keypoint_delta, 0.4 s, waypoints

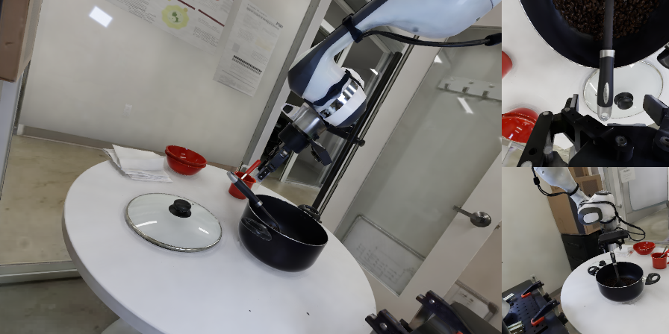R 103 187 681, -31 95 3, -11 0 -99, 88. Camera 369, 11 24 96, 92 -40 0

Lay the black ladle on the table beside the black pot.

R497502500503500495501500505
